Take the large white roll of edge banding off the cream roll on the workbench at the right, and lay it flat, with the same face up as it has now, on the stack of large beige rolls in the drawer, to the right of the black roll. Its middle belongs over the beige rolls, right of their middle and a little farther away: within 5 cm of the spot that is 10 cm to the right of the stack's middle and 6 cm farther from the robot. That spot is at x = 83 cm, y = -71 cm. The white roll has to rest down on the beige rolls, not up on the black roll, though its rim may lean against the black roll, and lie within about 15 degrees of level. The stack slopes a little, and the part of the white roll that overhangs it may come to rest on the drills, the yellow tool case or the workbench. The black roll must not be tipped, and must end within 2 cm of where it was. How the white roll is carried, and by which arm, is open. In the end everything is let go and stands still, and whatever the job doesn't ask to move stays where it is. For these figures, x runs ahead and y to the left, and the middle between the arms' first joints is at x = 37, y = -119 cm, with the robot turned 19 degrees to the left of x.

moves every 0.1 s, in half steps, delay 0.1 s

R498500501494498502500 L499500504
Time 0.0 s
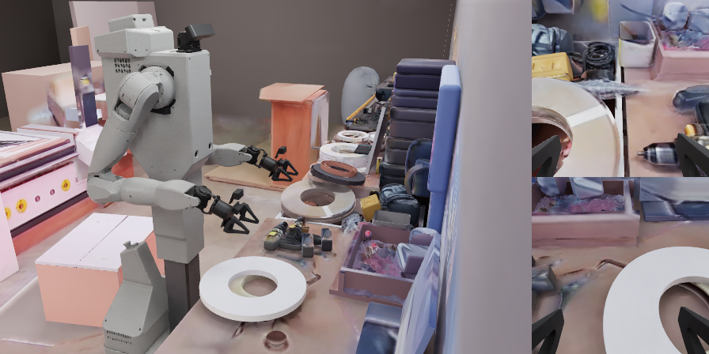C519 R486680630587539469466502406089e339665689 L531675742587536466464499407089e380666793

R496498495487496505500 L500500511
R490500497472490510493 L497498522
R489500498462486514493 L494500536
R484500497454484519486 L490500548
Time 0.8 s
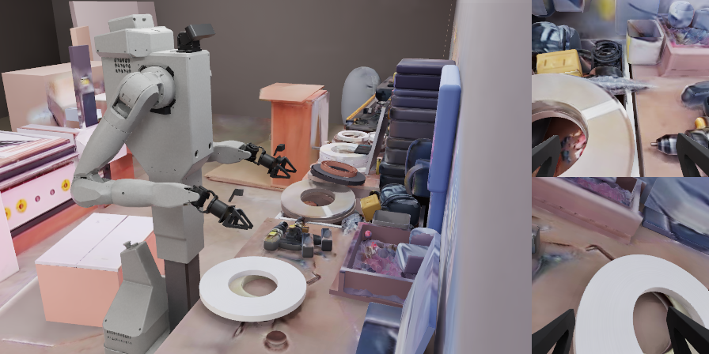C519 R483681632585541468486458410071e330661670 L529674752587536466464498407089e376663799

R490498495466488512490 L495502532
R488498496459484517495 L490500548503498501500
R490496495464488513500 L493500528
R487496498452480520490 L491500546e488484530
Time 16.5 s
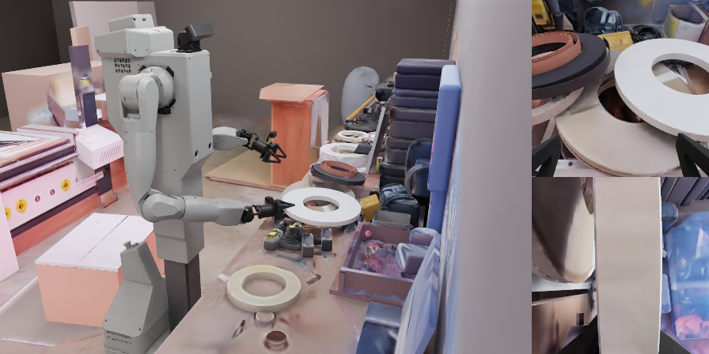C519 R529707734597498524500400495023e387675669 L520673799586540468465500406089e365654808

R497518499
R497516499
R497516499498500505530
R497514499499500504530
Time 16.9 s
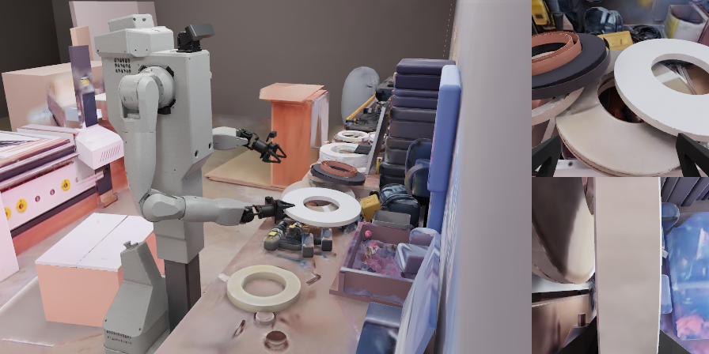C519 R529707735597498524500400495026e388675669 L520673799586540468465500406089e365654808

R497514499499500504526
R492530496499502509507
R489534493499502509500
R490526497498500507500
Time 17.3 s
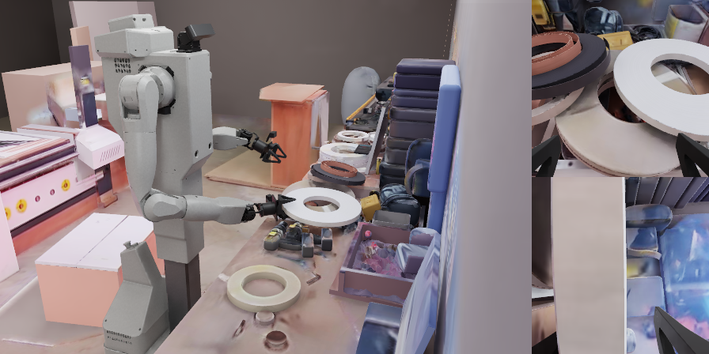C519 R531704735597496524497400495052e388675670 L520673799586540468465500406089e365654808

R492520496
R495512498
R497506499
R498504501
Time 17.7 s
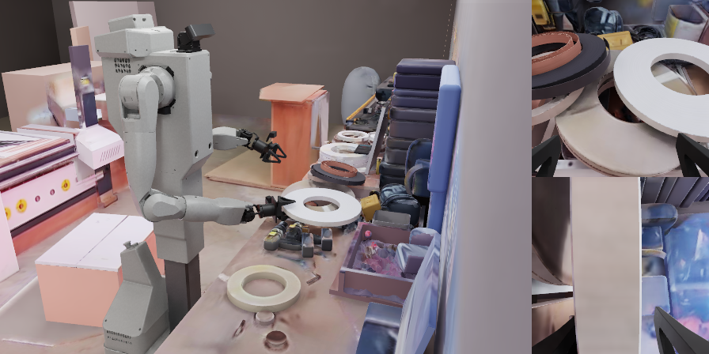C519 R530706735597498524500400495052e388675669 L520673799586540468465500406089e365654808

hold
hold
R494502496
R488500496501498502500
R469502492501494502500
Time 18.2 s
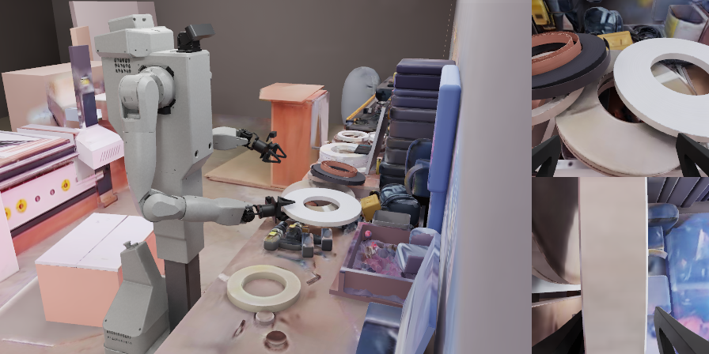C519 R529707734597500524501400496052e386675668 L520673799586540468465500406089e365654808

R457498488500492500500
R443500483501490502500
R432504482499488503500
R437502485499488503500
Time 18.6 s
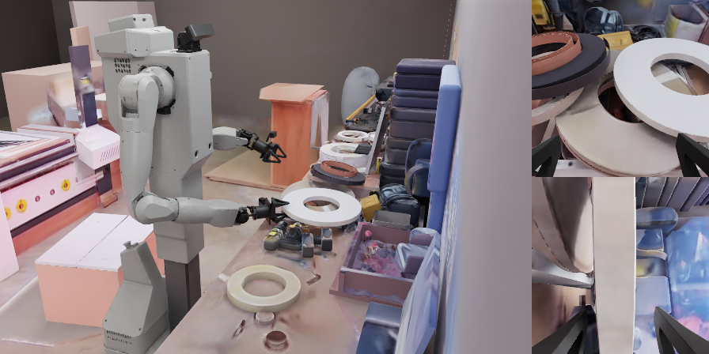C519 R521707731596500529501400496052e381675662 L520673799586540468465500406089e365654808

R446504486499490503500
R462498490500494500500
R475496494500496500500
R488496502
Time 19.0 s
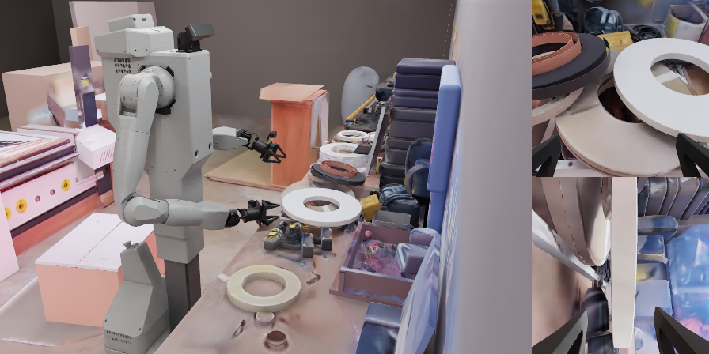C519 R512708728594502534503400497052e374673655 L520673799586540468465500406089e365654808

R495494504
R499496504
R499496503
R499496503
R499496504
hold
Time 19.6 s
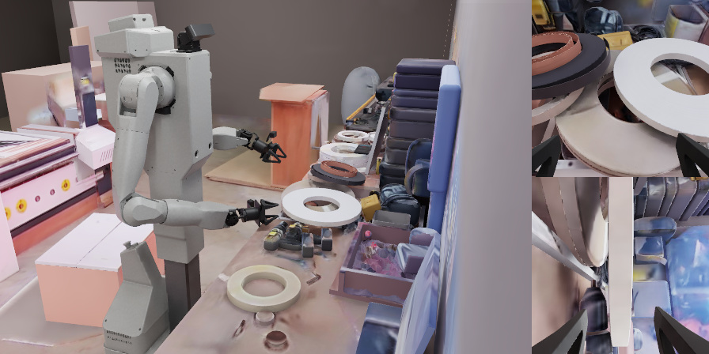C519 R511707728594502534503400497052e373673654 L520673799586540468465500406089e365654808

hold
hold
hold
hold
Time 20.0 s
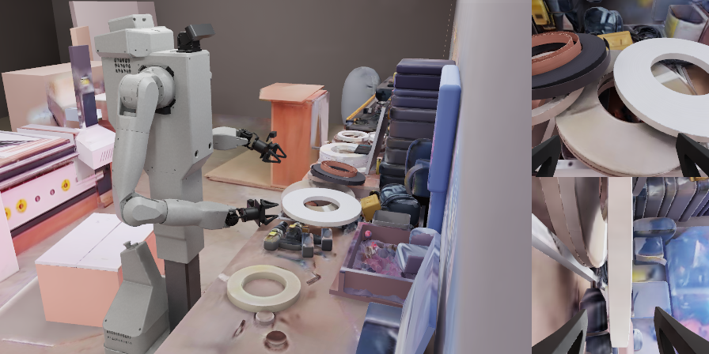C519 R511707728594502535503400497052e373673654 L520673799586540468465500406089e365654808

hold
hold
hold
hold
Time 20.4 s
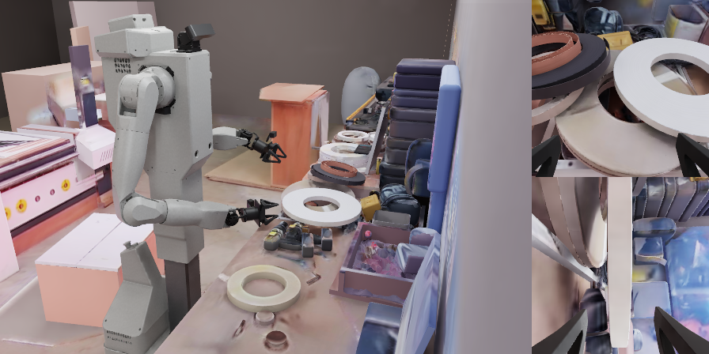C519 R511707728594502535503400497052e373673654 L520673799586540468465500406089e365654808

hold
hold
hold
hold
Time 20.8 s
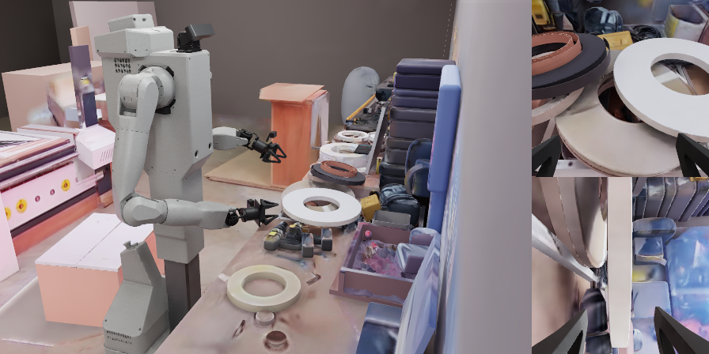C519 R511707729594502535503400497052e373673654 L520673799586540468465500406089e365654808

done
